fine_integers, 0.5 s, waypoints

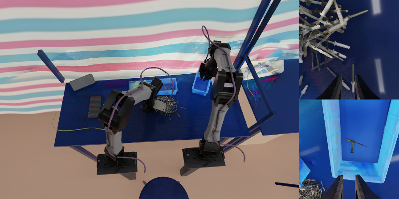R 416 -288 108, 0 16 -99, -39 -91 -15, 13. L 274 35 30, 4 -3 -100, -97 23 -5, 14. Camera -172 44 973, 48 -1 -88, -6 -100 -2
41640,-28766,10767,-29248,5951,417,1342,27353,3455,2961,-19363,24606,-796,1416

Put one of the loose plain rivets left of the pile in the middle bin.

41618,-29277,11550,-29317,6062,108,1478,27170,3653,2938,-19403,24593,-602,1399
